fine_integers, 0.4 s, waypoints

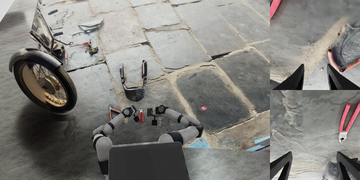R 442 -182 166, 30 -4 -95, 11 99 0, 69. L 493 33 106, 26 14 -96, -55 83 -2, 35. Camera -131 15 1461, 54 -3 -84, -8 -100 -1
44179,-18221,16587,1485,28346,-291,6885,49271,3264,10619,-8255,27269,929,3532

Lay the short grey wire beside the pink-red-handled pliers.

44182,-18231,16589,1488,28344,-305,6955,47911,4347,11124,-8313,27316,1274,3580
